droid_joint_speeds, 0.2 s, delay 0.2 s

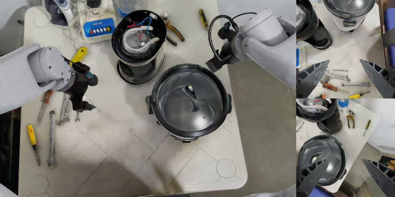R joints 37 -37 -51 -99 111 55 -1, 459 -233 299, 21 13 -97, 53 -85 0, 82. L joints 140 50 -112 -103 -67 11 -39, 389 166 246, 1 -34 -94, -100 -3 0, 82. Camera 95 10 1150, 29 -2 -96, -6 -100 0

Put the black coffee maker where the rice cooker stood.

[-0.19, -0.88, 0.06, 0.54, 1.95, -0.76, -1.17, 0.00, -0.20, -0.34, 0.26, 0.42, 0.19, -0.41, -0.49, 0.00]
